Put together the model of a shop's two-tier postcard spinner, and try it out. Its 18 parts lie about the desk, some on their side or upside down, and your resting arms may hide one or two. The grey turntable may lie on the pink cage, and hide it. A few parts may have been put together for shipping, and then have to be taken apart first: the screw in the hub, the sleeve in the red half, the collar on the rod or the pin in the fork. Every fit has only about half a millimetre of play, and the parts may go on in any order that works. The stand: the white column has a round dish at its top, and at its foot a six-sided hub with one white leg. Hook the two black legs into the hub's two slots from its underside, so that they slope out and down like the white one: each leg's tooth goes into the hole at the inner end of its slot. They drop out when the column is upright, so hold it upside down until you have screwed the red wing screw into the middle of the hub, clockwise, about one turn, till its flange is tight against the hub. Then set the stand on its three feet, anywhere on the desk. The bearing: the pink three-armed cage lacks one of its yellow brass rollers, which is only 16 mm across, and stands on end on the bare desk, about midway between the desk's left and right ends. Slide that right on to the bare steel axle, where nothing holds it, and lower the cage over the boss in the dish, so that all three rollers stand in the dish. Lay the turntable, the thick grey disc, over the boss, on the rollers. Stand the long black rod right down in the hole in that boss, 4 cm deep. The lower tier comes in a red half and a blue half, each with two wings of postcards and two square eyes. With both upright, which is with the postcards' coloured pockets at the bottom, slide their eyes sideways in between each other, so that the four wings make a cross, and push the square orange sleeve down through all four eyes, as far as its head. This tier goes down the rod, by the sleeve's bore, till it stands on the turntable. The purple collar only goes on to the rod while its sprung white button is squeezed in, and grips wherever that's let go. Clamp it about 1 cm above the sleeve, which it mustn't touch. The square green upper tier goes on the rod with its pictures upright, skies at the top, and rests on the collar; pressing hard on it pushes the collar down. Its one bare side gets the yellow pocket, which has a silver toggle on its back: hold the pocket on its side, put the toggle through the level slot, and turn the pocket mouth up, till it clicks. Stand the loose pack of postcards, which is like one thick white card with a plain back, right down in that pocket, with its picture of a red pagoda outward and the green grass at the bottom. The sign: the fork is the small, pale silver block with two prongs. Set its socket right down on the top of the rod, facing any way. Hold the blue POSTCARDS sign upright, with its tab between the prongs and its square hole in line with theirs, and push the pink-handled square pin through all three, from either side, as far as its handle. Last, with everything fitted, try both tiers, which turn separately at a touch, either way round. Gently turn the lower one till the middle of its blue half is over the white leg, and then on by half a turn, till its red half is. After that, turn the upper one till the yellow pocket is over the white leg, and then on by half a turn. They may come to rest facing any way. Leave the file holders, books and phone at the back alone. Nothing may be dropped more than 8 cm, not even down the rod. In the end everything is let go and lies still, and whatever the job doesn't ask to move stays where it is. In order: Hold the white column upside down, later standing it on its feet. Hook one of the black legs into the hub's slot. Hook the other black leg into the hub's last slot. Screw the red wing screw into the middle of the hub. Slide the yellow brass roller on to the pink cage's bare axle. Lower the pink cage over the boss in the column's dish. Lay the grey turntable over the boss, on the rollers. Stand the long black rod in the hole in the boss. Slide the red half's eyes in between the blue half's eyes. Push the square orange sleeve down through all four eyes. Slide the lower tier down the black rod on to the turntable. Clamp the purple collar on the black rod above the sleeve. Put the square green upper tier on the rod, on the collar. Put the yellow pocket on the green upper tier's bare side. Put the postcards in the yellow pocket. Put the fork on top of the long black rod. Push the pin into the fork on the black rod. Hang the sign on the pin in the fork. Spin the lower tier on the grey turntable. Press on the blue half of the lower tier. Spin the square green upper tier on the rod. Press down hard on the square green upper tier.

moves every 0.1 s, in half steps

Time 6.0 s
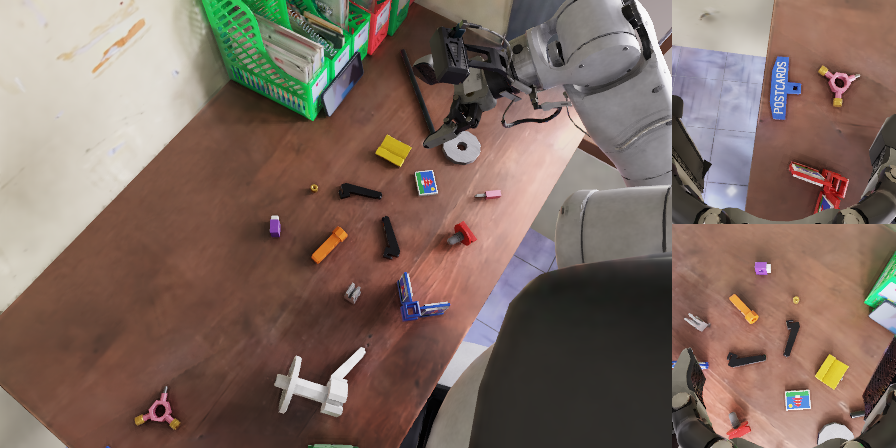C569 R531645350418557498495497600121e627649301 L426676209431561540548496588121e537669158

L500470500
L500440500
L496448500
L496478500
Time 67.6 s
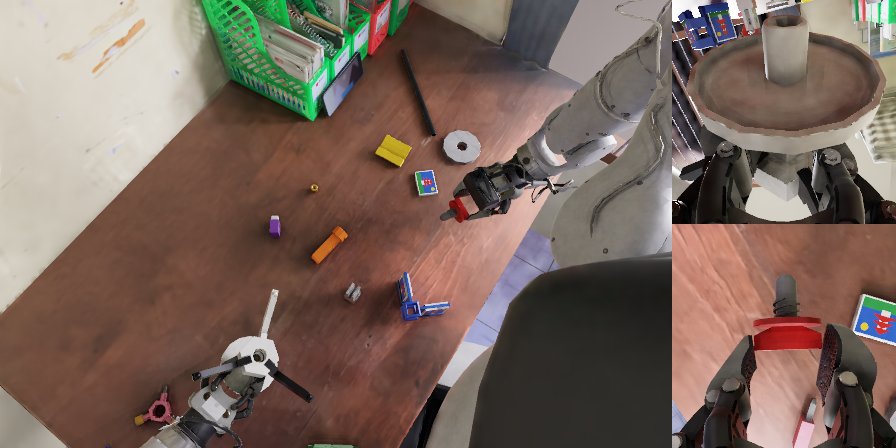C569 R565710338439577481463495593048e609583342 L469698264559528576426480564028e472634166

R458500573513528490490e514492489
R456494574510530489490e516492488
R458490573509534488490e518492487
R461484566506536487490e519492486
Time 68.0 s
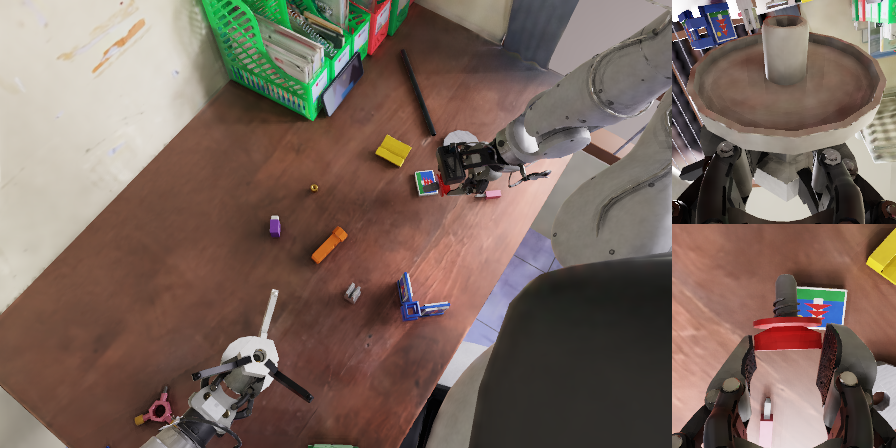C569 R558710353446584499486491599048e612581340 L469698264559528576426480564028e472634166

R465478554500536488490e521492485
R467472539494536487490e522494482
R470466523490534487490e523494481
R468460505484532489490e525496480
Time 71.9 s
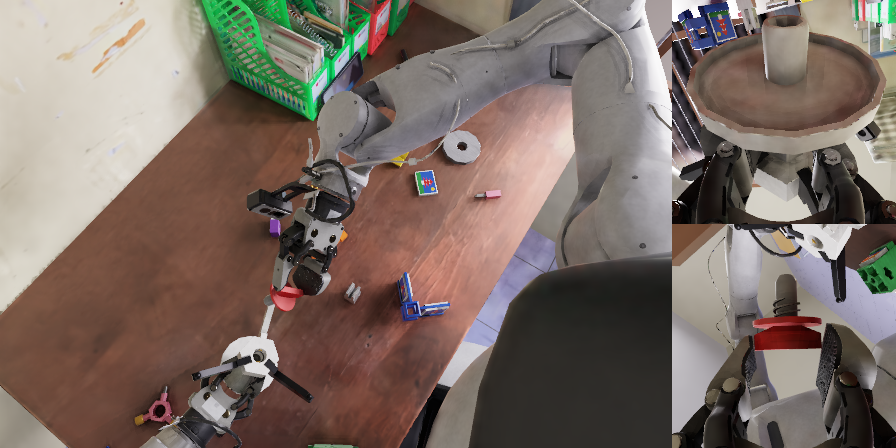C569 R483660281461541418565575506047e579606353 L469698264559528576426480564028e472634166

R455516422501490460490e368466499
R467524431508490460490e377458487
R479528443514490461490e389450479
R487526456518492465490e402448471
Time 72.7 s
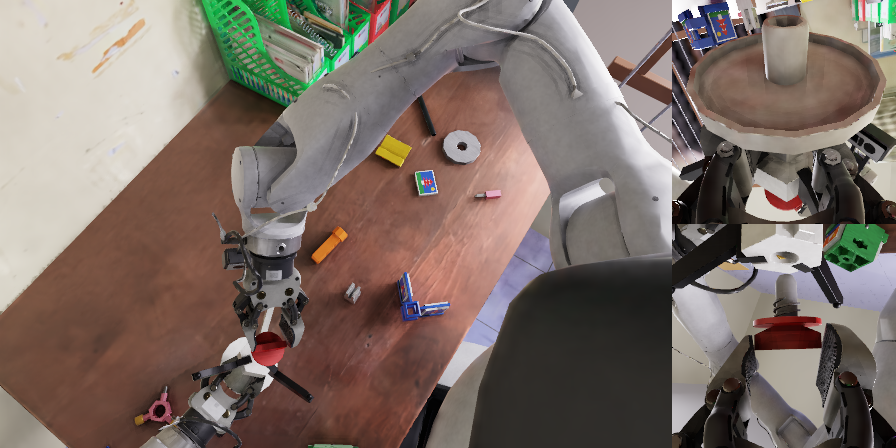C569 R477669264492565425591535521047e544590346 L469698264559528576426480564028e472634166

R499508498509498492490e479480485
R498506501e491492494
R497504502
hold
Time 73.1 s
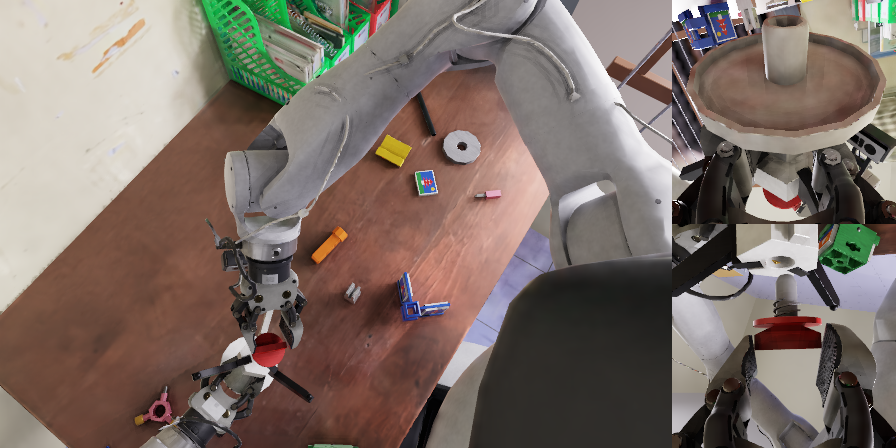C569 R477669264494567426592532522047e542588344 L469698264559528576426480564028e472634166

hold
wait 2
R497504499
R494504499503502501490
R494506499
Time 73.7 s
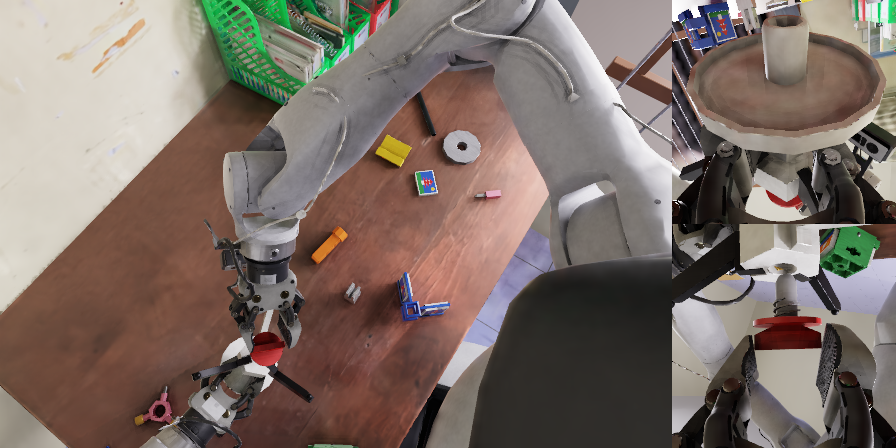C569 R476670265494568427592532522047e541588343 L469698264559527576426480564028e472634166

R496502498
R496504498e489490490
R496508498e488490491
R497510499
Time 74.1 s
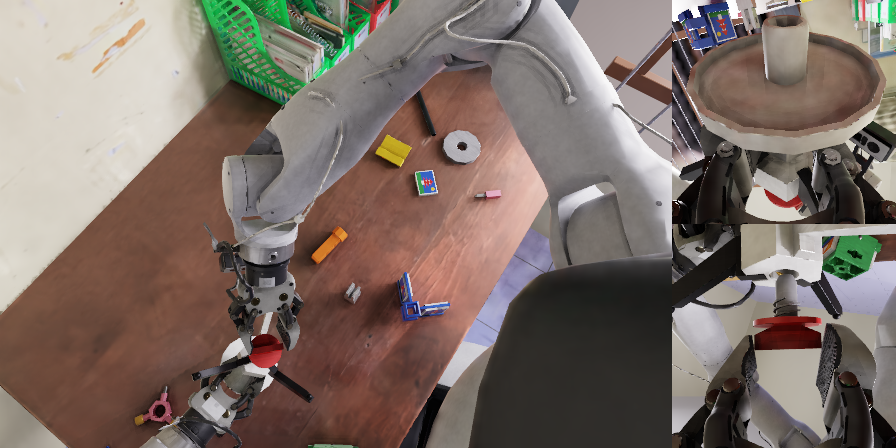C569 R476671264494569427592532522047e540587342 L469698264559527576426480564028e472634166

R496506500
R497506499
R497510499
R500510500
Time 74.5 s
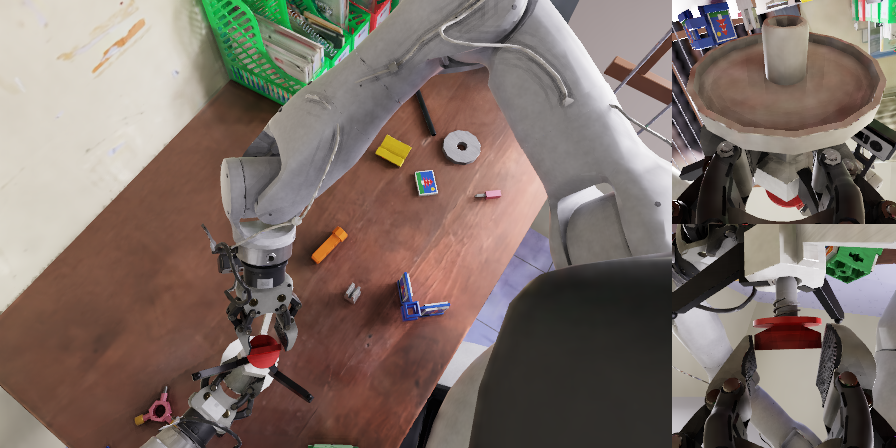C569 R475672264493569428592532522047e539587342 L469698264559527576426480564028e472634166

R498510501
R497510499
R497510499
R498512501
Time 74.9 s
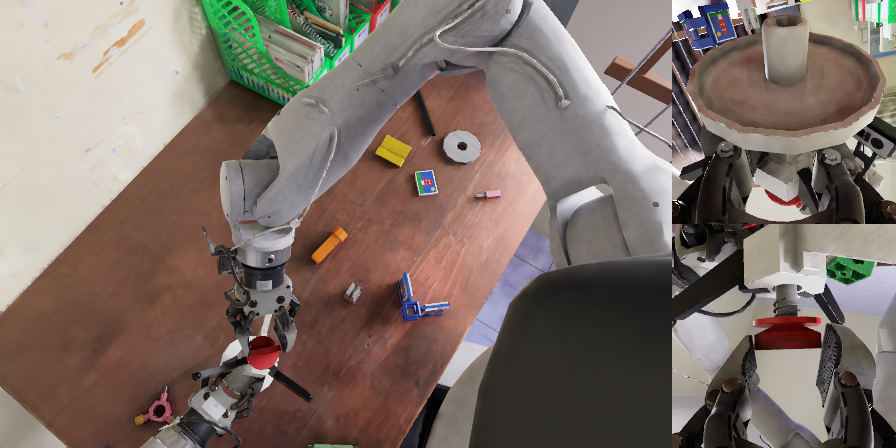C569 R474674264493568427592532522047e538588341 L469698264559528576426480564028e472634166

R498510501e491496494
R498510501e490496492
R497510502
R497510502
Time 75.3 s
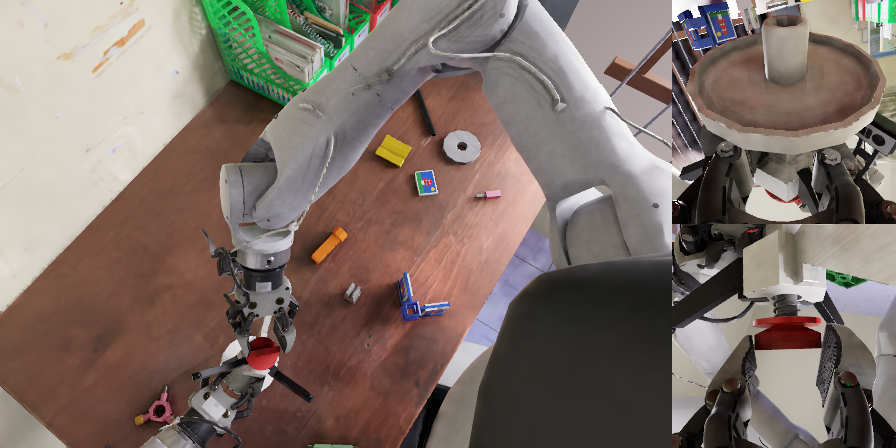C569 R474675263493568427592532522047e537588341 L469698264559527576426480564028e472634166

R497510502
R498508501
R501504502
hold
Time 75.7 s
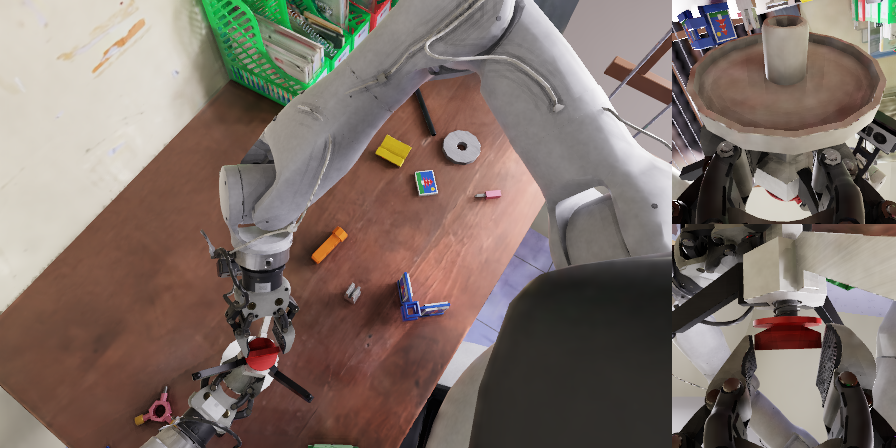C569 R474676263494568427592532522047e536588340 L469698264559528576426480564028e472634166

hold
hold
R499502503502500499514
R499502503502500499514
R500502500500500500512
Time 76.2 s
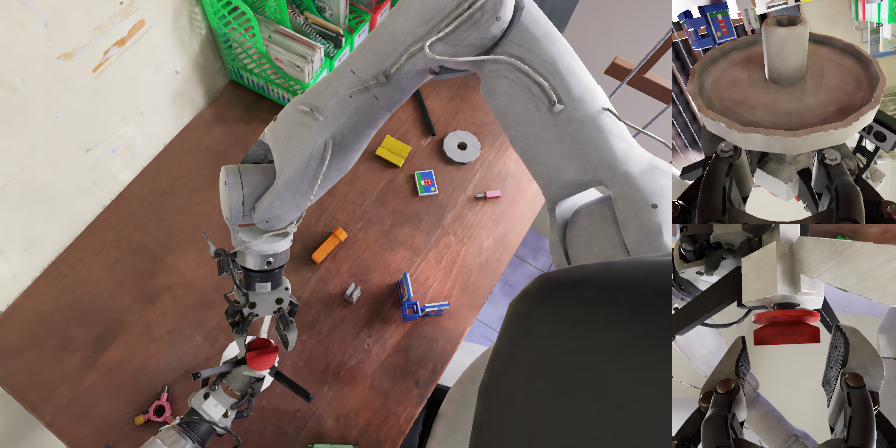C569 R474677264494569428592532522058e536588340 L469698264559527576426480564028e472634166

hold
hold
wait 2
R506476513
R511452529
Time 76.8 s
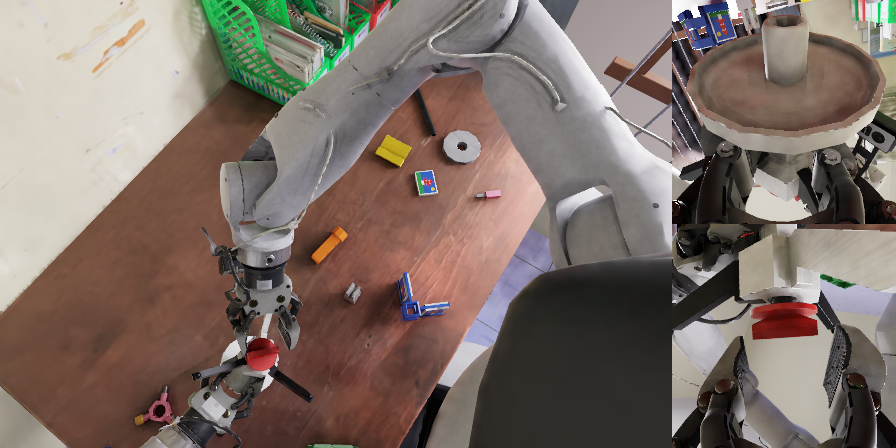C569 R475674265495569427592531522059e537588341 L469698264559527576426480564028e472634166

R503462524
R498484508
hold
hold
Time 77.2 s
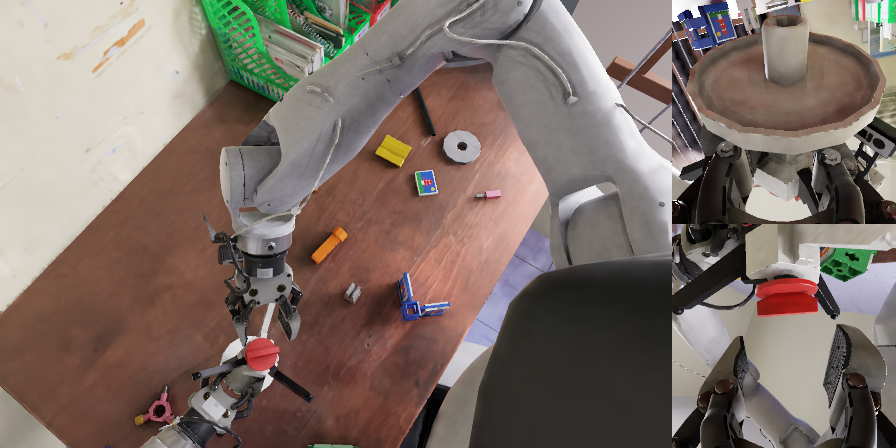C569 R475671267494569427592532522059e540585342 L469698264559527576426480564028e472634166

R499498503e502498499
R497500507503498505500e503496501
R493500511507496512500e506494501
R490500513510494517500e508492502
R485500518514492522500e511490503
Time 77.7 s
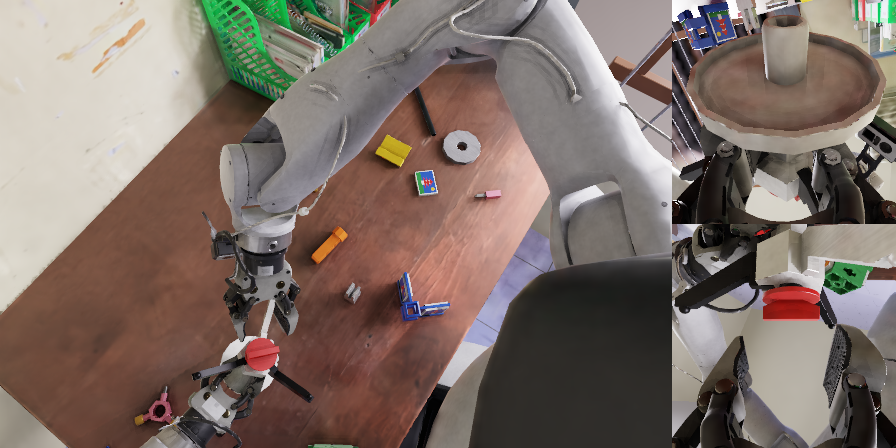C569 R473671269490572431588539528059e541584342 L469698264559527576426480564028e472634166

R483498522517488527500e514488503
R480492524520486532500e518488506
R475486525520486537500e520486506
R472480524520482540500e522484505
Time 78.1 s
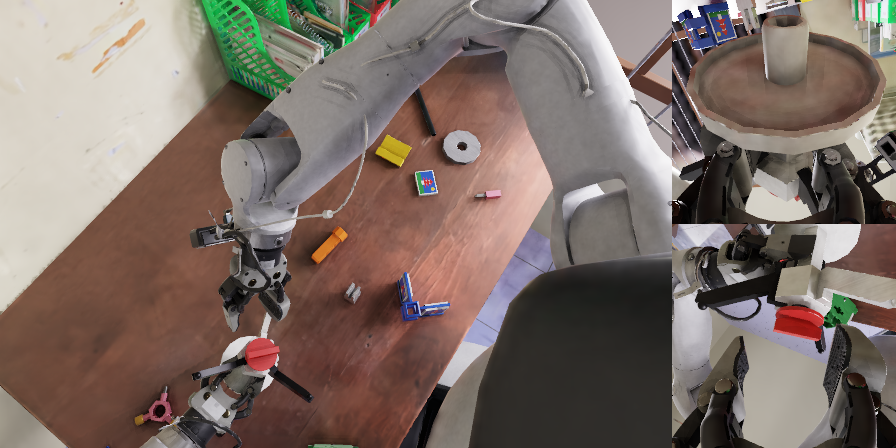C569 R468670274478577440572554543059e544582343 L469698264559527576426480564028e472634166

R470474523520480544500e522484505
R468466520521478546500e525484506
R470458516522474547500e526484505
R470450509521472550500e529484506
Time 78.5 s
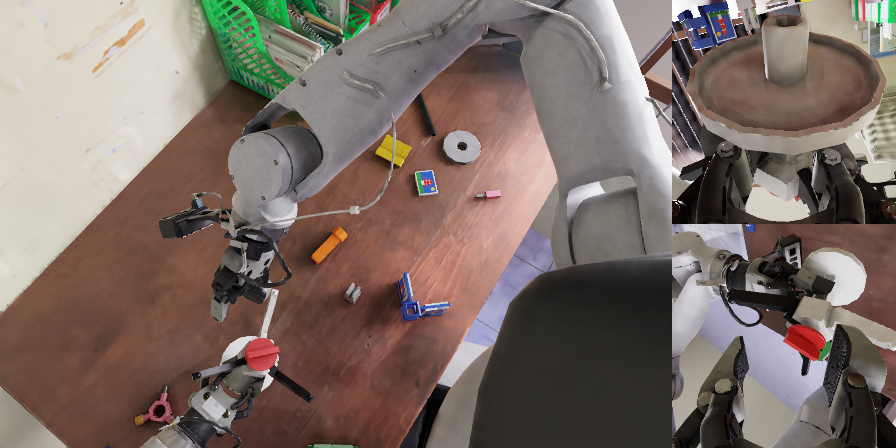C569 R462662278462576447542565563059e549579344 L469698264559527576426480564028e472634166

R475442501521470553500e529484506
R481438493521468553500e531484504
R487434487521466553500e531484504
R496430479521462553500e531486504
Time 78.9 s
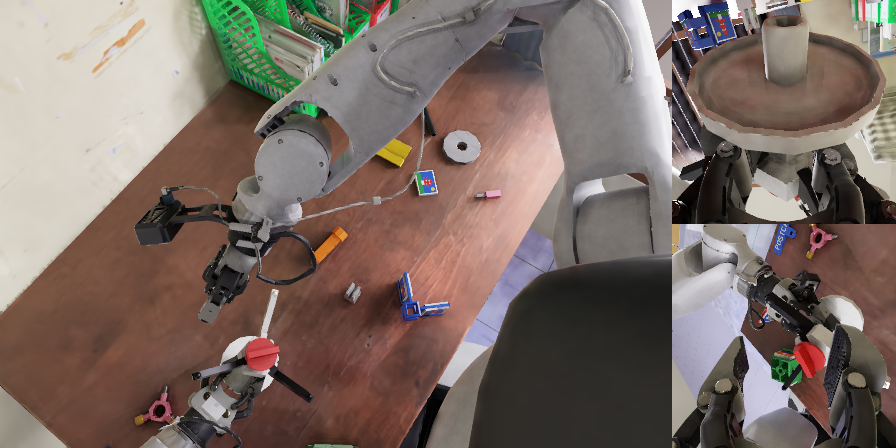C569 R458650276447566447498562579059e555576345 L469698264559527576426480564028e472634166

R506430471520460551500e534488505
R514432466519458550500e533490503
R524436462518458548500e533492503
R533442461518458545500e533492503
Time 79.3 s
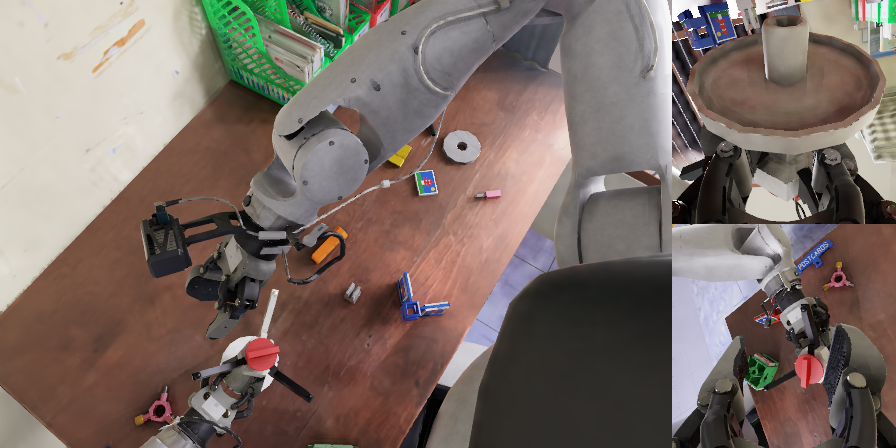C569 R462636268443554438454542578059e561574346 L469698264559527576426480564028e472634166

R543448459519456542500e533494503
R549456461520458540500e530494503
R552464463520460537500e530496503
R556472465520460532500e527496502
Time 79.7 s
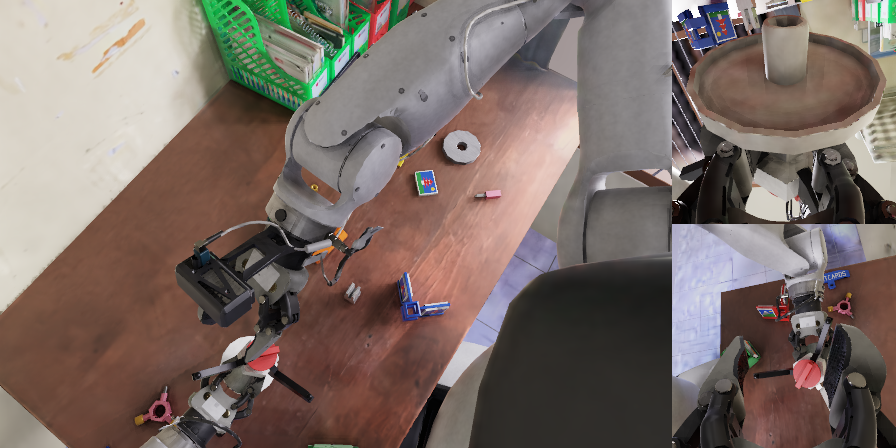C569 R473629260450549429423513563059e567573347 L469698264559527576426480564028e472634166

R555480471520462528500e524498501
R553486475518464526500e523500503
R550492479517468525500e520500502
R546496483517472520500e520500502
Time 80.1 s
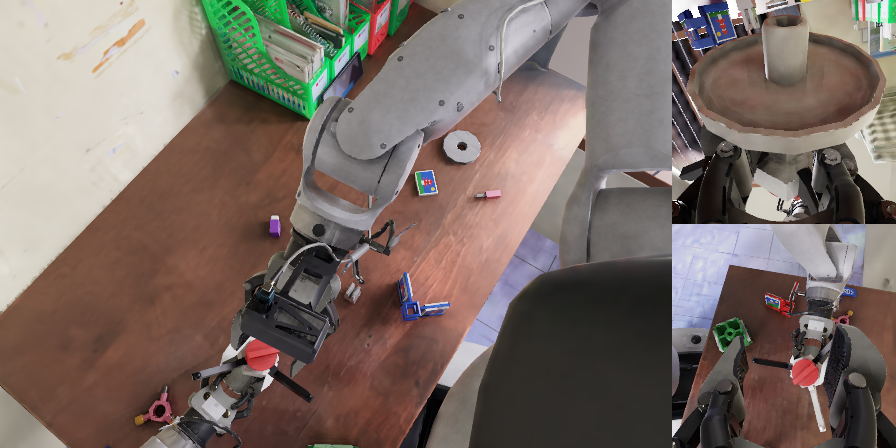C569 R484627255460551424410491542059e571573347 L469698264559527576426480564028e472634166

R542500488515474517500e517500501
R534500493514478515500e514500501
R527500495511484510500e512500500
R518500496507490507500e509500499
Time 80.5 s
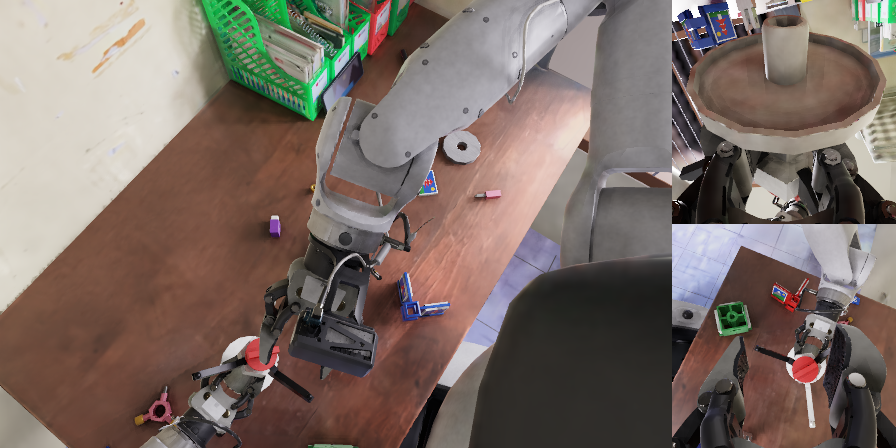C569 R490627254466555424406479527059e574573347 L469698264559527576426480564028e472634166

R511500498503494505500e506500501
R506500499e503500501
hold
hold
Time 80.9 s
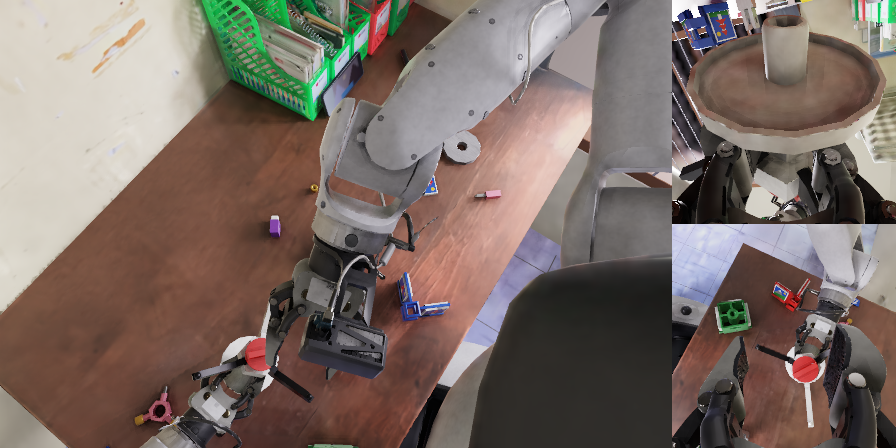C569 R491627253466555424406478525059e574573347 L469698264559527576426480564028e472634166

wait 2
R500500500501498502500e499498498
R498504501504496502500e496498498
R498510501508494505500e492496498
R498514501510492508500e489496497
